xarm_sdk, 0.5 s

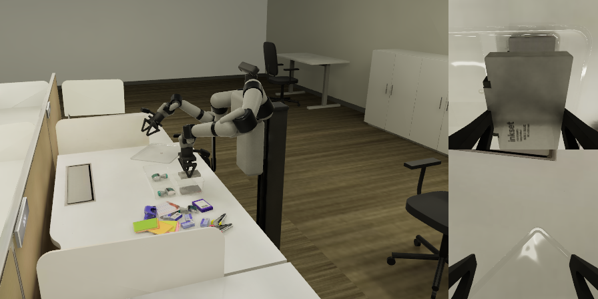R 502 -406 167, 72 13 -68, 17 -99 -1, 89. L 379 82 96, 0 0 -100, -2 100 0, 60. Base. Camera 769 1771 845, -30 -89 -34, -95 32 0
right.set_servo_cartesian([502.5, -406.4, 166.8, -179.1, -47.1, 9.0])
right.set_gripper_position(841)
left.set_servo_cartesian([378.6, 82.0, 96.1, 179.9, -0.2, -178.9])
left.set_gripper_position(564)
base.move(0.0, 0.0, 0.0)

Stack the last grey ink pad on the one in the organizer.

right.set_servo_cartesian([502.5, -406.4, 166.7, -179.0, -47.0, 8.9])
left.set_servo_cartesian([382.6, 88.3, 81.6, 179.7, 0.1, -178.4])
left.set_gripper_position(178)
